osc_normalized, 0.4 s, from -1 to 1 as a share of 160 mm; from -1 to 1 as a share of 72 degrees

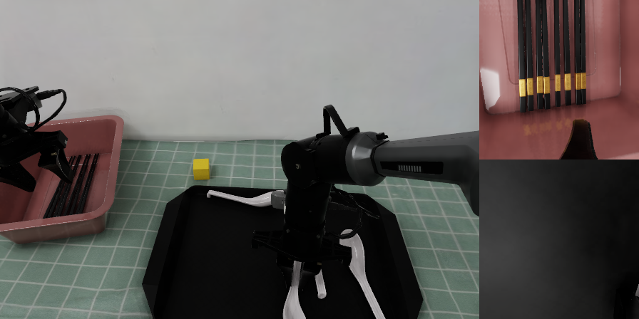R 301 -56 17, -17 3 -98, -23 -97 1, 12. L 416 342 136, 17 -20 -97, 9 -97 22, 60. Camera 8 30 529, 75 0 -66, -1 -100 -1

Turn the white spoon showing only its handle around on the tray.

[-0.001, -0.001, 0.147, 0.001, -0.002, -0.001, 1.00, -0.001, 0.002, -0.002, 0.000, 0.000, 0.000, -0.19]
